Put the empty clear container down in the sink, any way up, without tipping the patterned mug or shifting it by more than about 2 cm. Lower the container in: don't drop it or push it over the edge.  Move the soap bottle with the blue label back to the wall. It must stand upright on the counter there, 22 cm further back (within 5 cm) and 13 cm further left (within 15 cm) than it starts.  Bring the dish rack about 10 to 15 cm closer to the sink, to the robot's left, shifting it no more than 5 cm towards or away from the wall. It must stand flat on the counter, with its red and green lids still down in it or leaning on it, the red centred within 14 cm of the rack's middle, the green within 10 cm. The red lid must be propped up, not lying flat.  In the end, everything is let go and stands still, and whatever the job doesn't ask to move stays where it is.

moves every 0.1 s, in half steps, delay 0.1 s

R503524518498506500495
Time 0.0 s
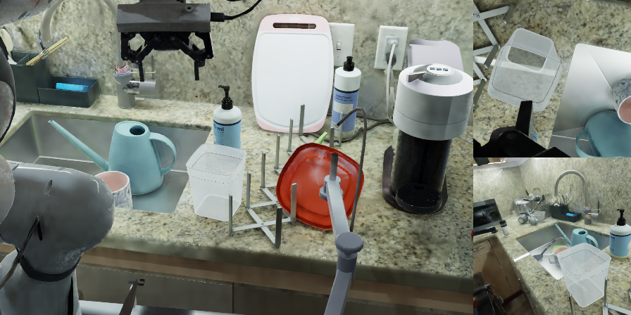C533 R472616492501599515400502497088e428556370

R508548533496512501495
R511572549494518501488
R513584559492520501492
R515588562491522504494
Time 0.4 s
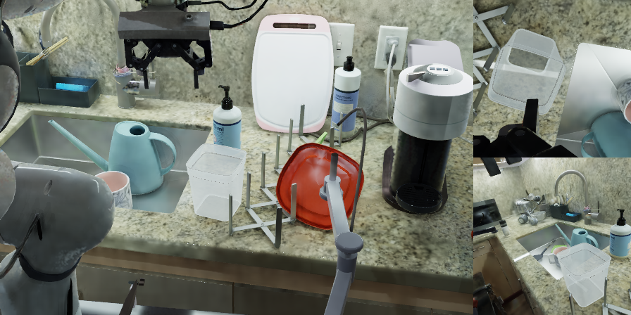C533 R472624496502599513400501502075e429553375

R513568550492518503500
R512566553494518503492
R512566557494520503492
R513570561494522503494
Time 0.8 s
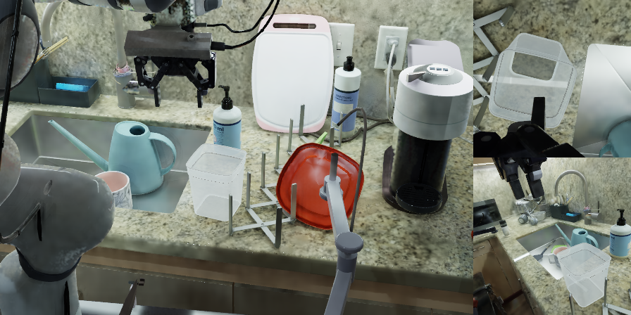C533 R474635503502600509401501510067e431547387

R510558553495520505500
R510560557495520505491
R513560563494520503491
R514564567494522503494
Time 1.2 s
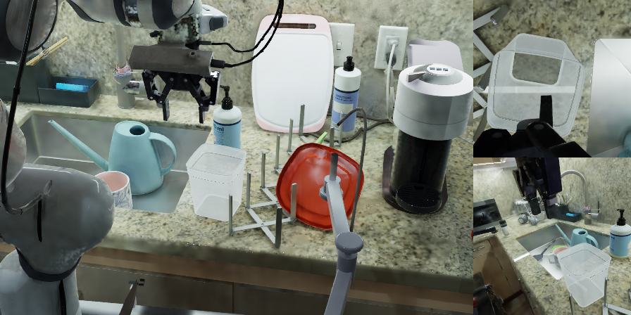C533 R475646509502600505402501518058e433544399

R513556561494518503500
R510552557494518503492
R512544553496516503492
R509536547496514503494
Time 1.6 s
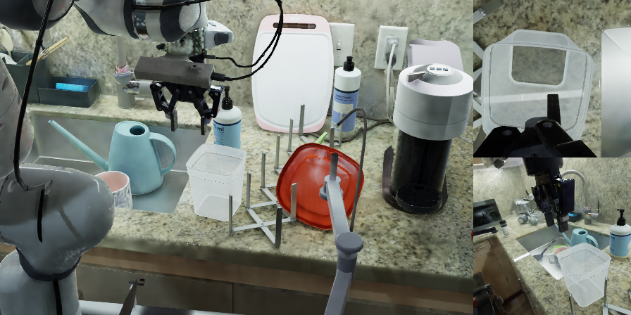C533 R477655515501600502403500526050e435543411

R508530543498512502500
R507524537498512502500
R506518533500510502500
R506514531500510502500
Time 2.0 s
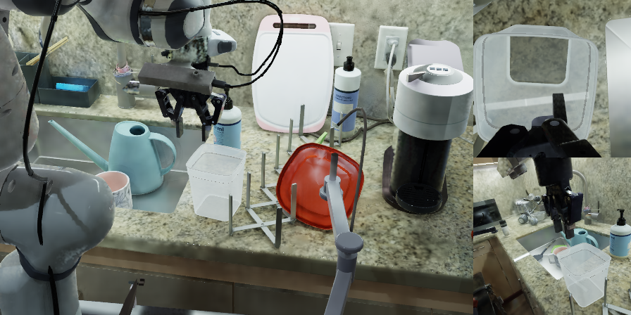C533 R478660519501600500404500529050e436543418

R503512530500510502500
R503512528500508502500
R503512528500508500500
R502510524500508500500
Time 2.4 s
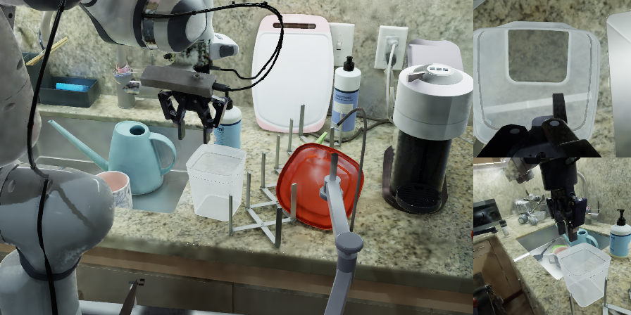C533 R478662521500600499405501532050e437543422

R502504522500506502500
R501500518
R501496516
R501494514
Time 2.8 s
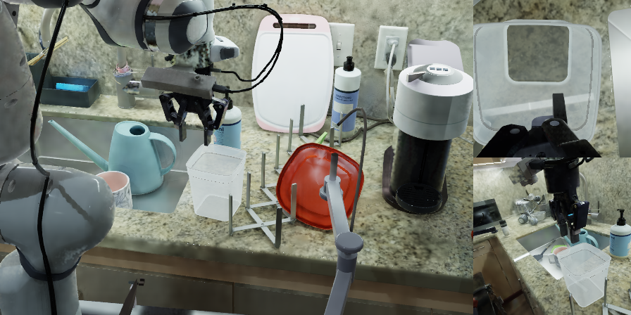C533 R478663522500600498405501533050e437543424

R500494512
R500496510
R499498506
hold
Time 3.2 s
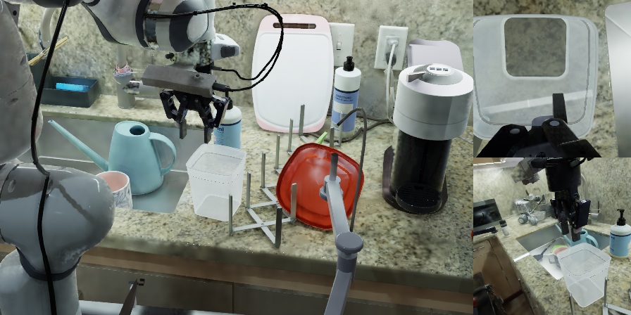C533 R478662523500600500406500534050e437543425

hold
hold
hold
hold
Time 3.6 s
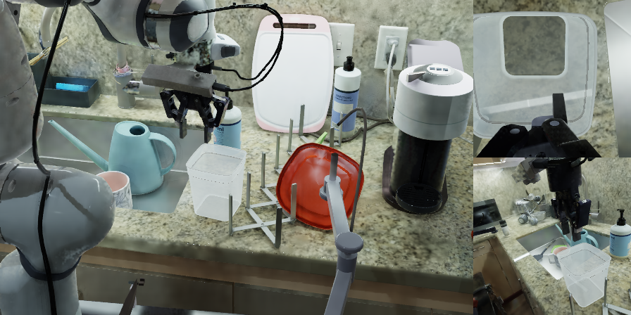C533 R478663523499600499406500534050e438543426

R500518498
R497534496
R497550496
R497558496
R497556496
R497548494
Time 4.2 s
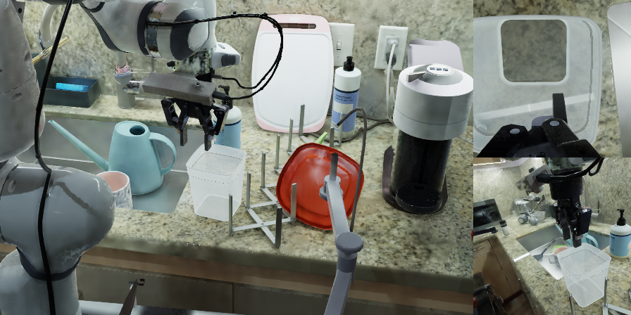C533 R478669524499600498406500535050e438544429

R497540494
R497526494
R497522494504498499500
R497520494
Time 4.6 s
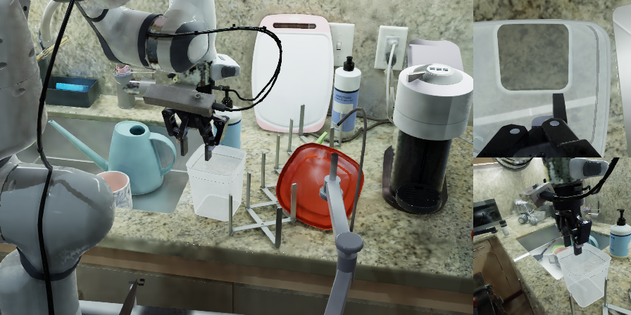C533 R478674524499600498407500536050e439545433

R497522492
R495524493
R495522493
R497518492
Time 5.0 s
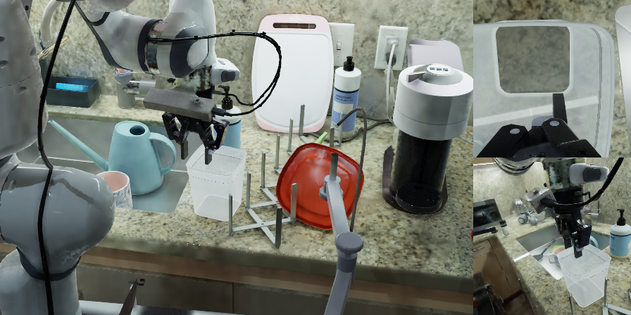C533 R478676523500600498407500536050e439545434

R497512494
R497508494504496499460
R497506494504496499460
R497504492504496499460
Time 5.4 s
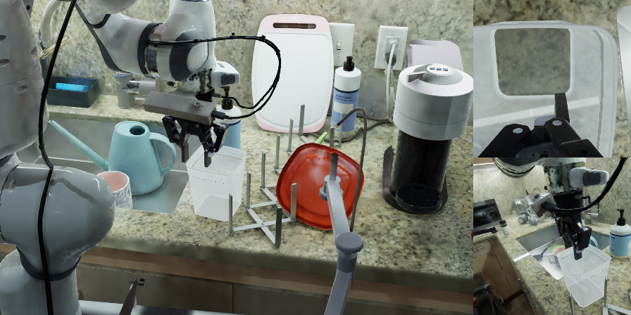C533 R478677524500600498407500536038e439545435

R497504492504496499462
R497504492502496500471
R497500492502496500480
R497496496502498500489
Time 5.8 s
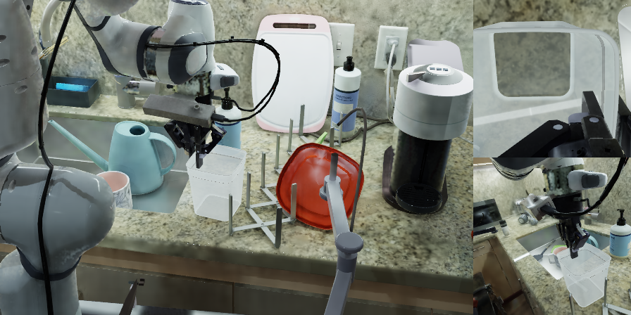C533 R478678523500600499406500535004e439545434

R497496496
R497500494
R497500496
R497502496
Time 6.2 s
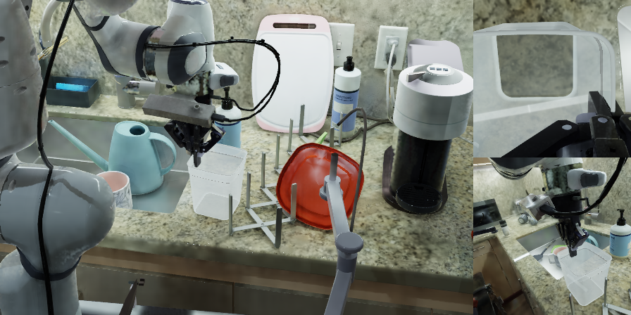C533 R478677523500600500406500535003e439545433

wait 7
R498474500
R494446501498498500498
R468438512498490498498
R443434524500484498498
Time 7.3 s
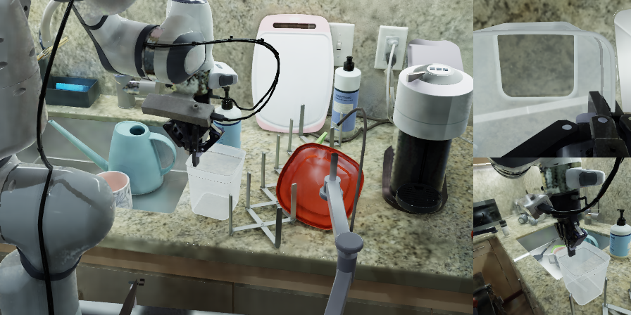C533 R476675522499600500406500533003e438544432

R429438535499478496498
R422454539499476494498
R422468539499476492498
R422476541497476492498
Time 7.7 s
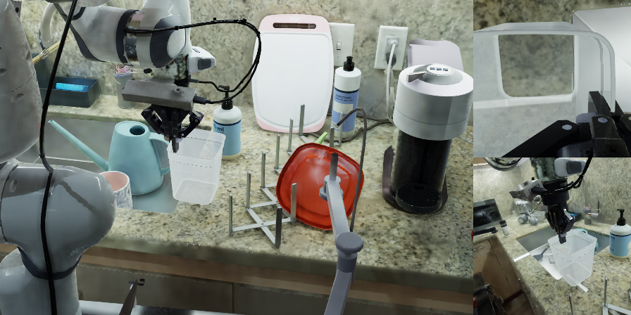C533 R463670527500600501402500521003e436543428

R447480532497484494498
R447482534497482494498
R444482539497482492498
R433484545497478492498
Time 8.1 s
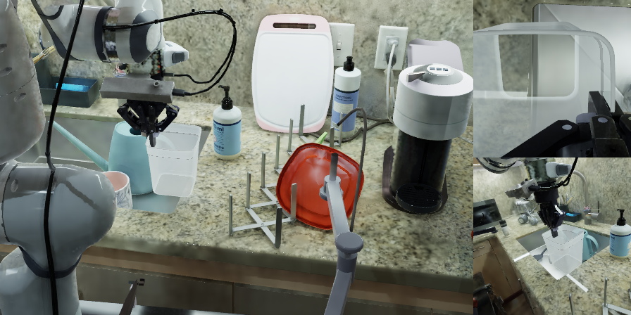C533 R452670530501600501401501510003e434543429

R449484542497482494498
R447498544497482492498
R447510546497482492498
R436520552497478492498
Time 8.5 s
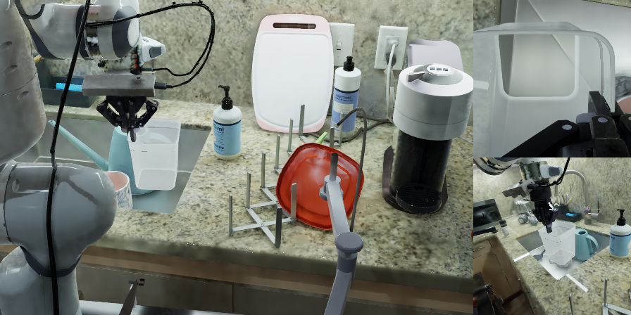C533 R442670533503600500400503500003e432544431

R452516549499484494498
R464534549501486494498
R476554547501490494498
R476572545501490494498
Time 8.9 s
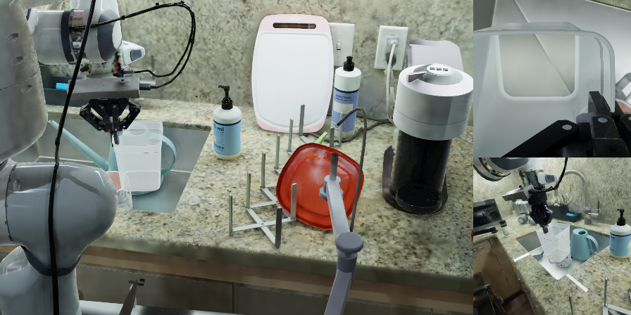C533 R434674536504600500400504491003e431545436

R483558542501492496498
R491566538501494496498
R500572535
R504584534
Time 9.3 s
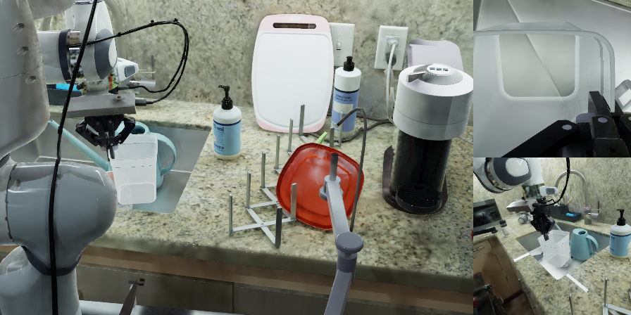C533 R431685537505600500401505488003e430548444

R505568530
R505574528
R505578528
R507582529
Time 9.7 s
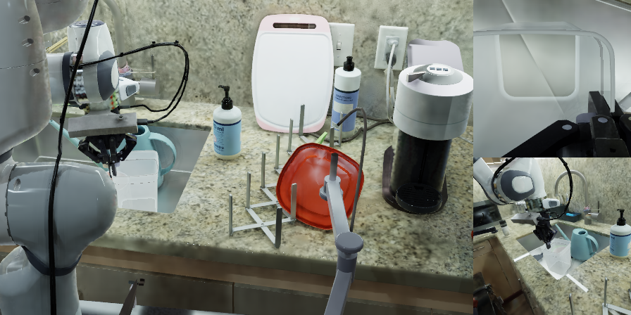C533 R430696537505600500401505487003e429551453

R507570529
R507564529
R508554531
R508548533
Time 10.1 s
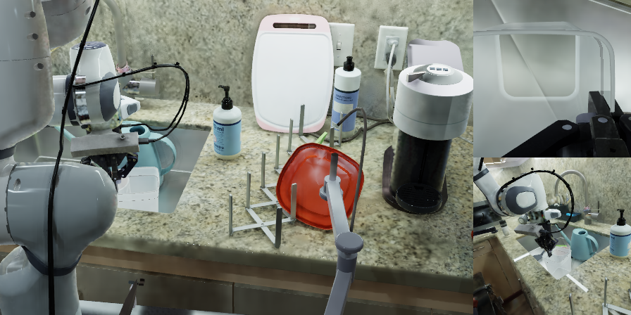C533 R430707537505600499401505487003e428555460

R510542533
R510536533
R510530533
R510526533
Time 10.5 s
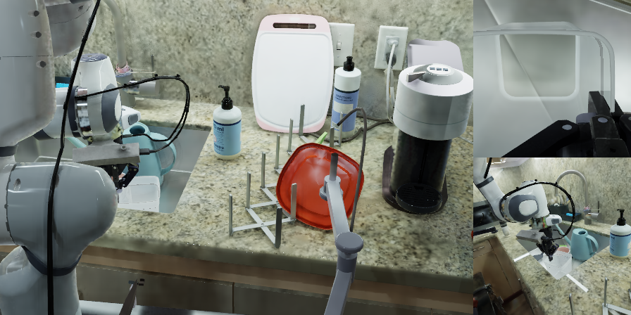C533 R430712537505600499401505487003e428558464

R510524533
R510524531
R510524531
R510518531
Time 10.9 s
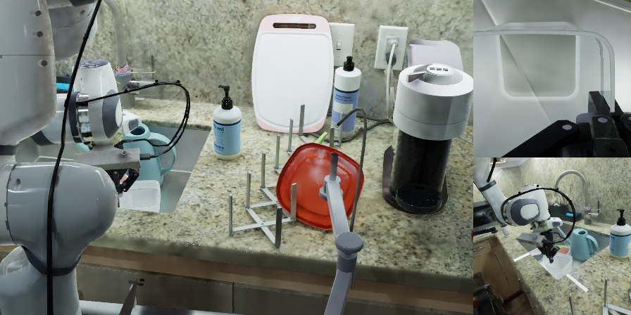C533 R430715537505600499401505487003e428560466

R510512531
R510506531
R510504531
R509502525
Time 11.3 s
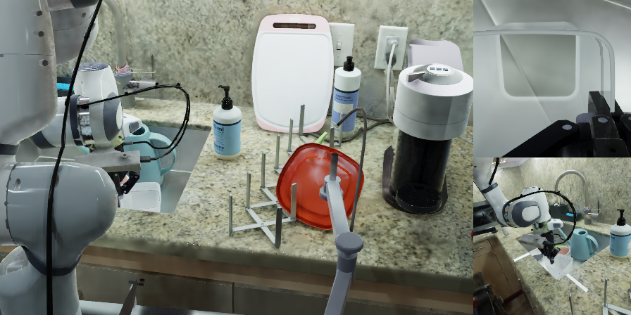C533 R430716539506600500401506487003e428561468

R507504515
R503504508
hold
hold
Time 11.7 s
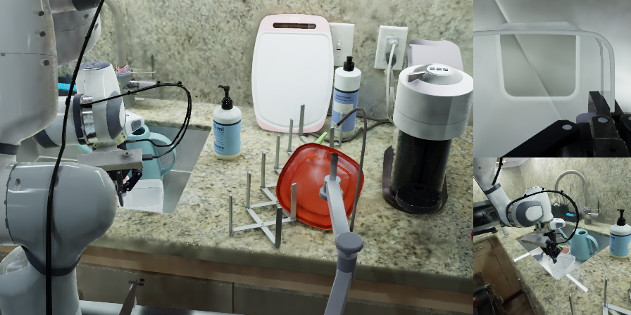C533 R431717541506600501401506488003e428563469

R499498496
R499496496
R499496496
R499496496
R499496496
R499496496
R499496496
R499496496
R499496496498500500538
R499496496498500500538
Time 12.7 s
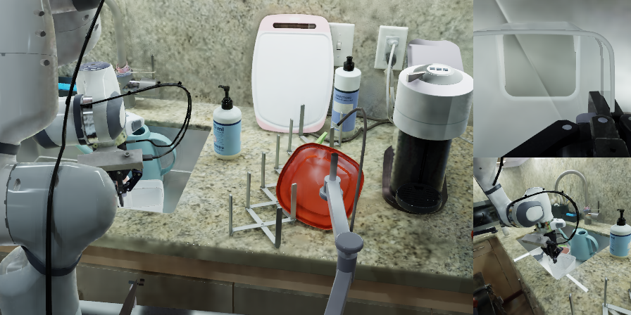C533 R431717541506600501401506488006e428563469

R499496496500500500535
R498496498500500500526
R500496498500500500517
R499498496500500500509
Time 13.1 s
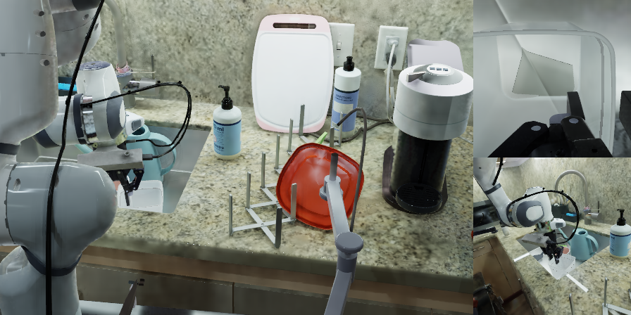C533 R431717541506600500401506488040e428563469

hold
hold
hold
hold
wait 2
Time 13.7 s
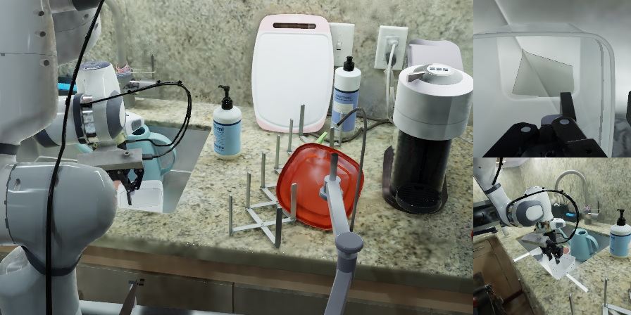C533 R431717541506600500401506488041e428562469

hold
R498470502
R498442502
R509398504
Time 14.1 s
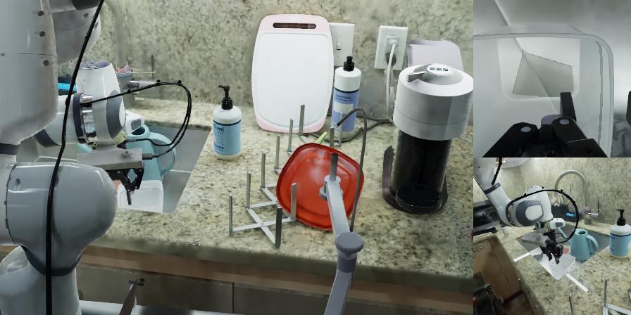C533 R431715541506600500401506488041e428560466

R518364507504500501500
R544352517509500504500
R569352522513498506500
R590364526516498507506
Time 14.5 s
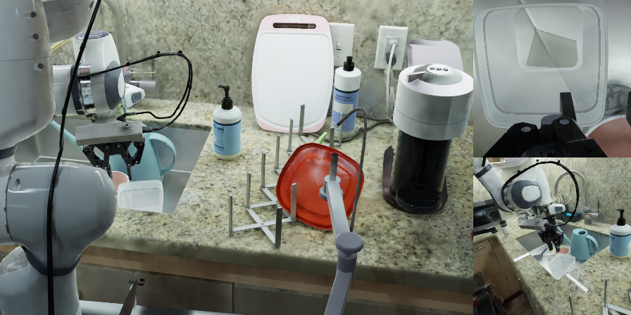C533 R436695545506600504401507489041e430553456

R597374529518498509506
R597382533518496511508
R594384538518496511500
R593384544520496511505
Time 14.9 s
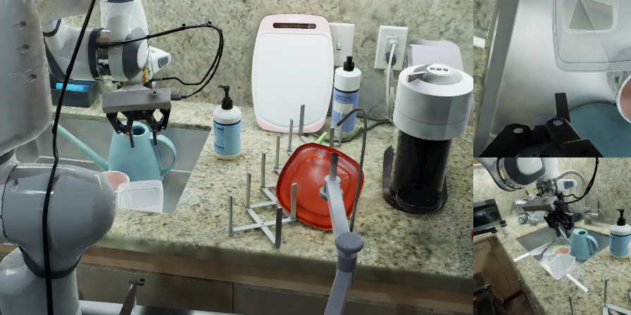C533 R451676549503599514401505490050e434548444

R593384552520496511500
R602394559520496511505
R611406565518494511500
R609436566516494507505
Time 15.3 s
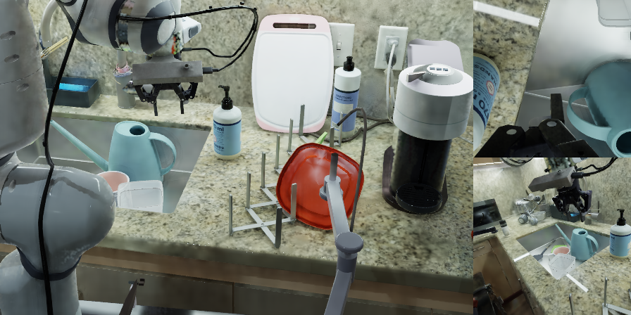C533 R466659555500597524401502490056e436546438

R603462565513496506500
R593484565511496504500
R570500561507496505500
R564508560505496503500
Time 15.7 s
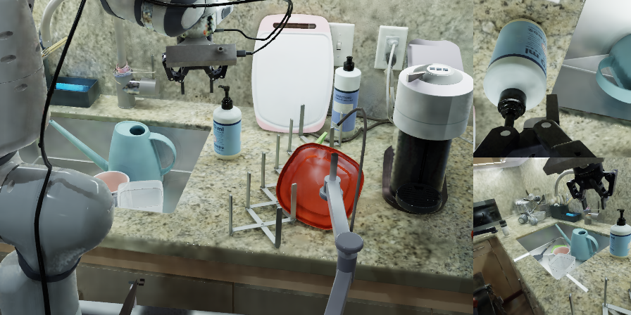C533 R480652559498595530401501490058e438546439

R559512556505496503500
R554512553505496503500
R549512548505496503500
R544510543505496503500
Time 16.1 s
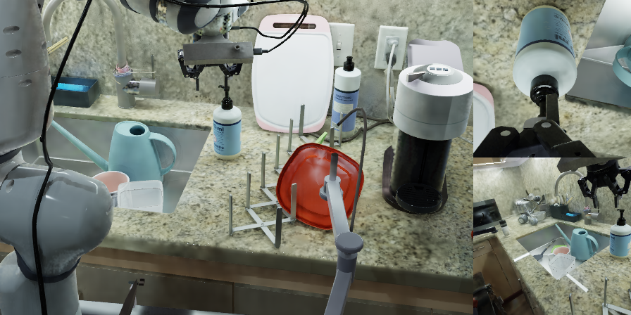C533 R486652563498595531401501490058e440548443

R538510540503496504500
R533510539503496504500
R531510537503496504500
R529510537505496503500
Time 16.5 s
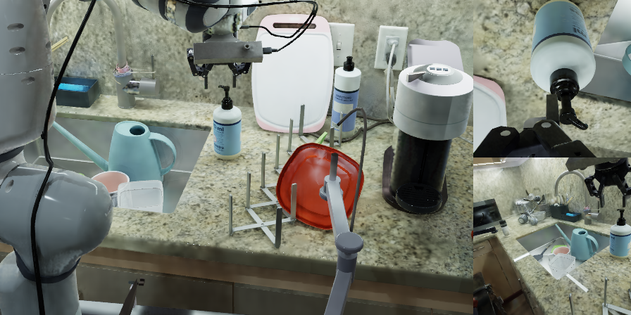C533 R490652565498595532401501490058e442549445

R531512535504496501500
R526512532502496502500
R521512529
R515512528
